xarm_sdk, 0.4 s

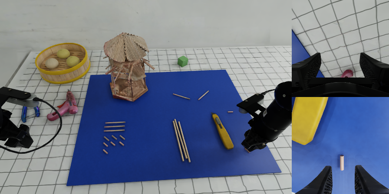R 265 -260 42, -2 0 -100, 48 -87 -1, 22. L 269 396 107, 11 -5 -99, 31 95 -2, 70. Camera 27 60 535, 66 -2 -75, -3 -100 0
right.set_servo_cartesian([265.3, -260.5, 41.8, -179.6, 0.8, 29.0])
right.set_gripper_position(183)
left.set_servo_cartesian([268.9, 396.5, 106.9, -178.9, 6.8, 161.8])
left.set_gripper_position(595)

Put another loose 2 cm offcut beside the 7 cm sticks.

right.set_servo_cartesian([263.7, -259.8, 27.1, -179.3, 1.1, 28.8])
right.set_gripper_position(188)
left.set_servo_cartesian([268.8, 396.5, 106.8, -179.0, 6.7, 161.8])
left.set_gripper_position(593)
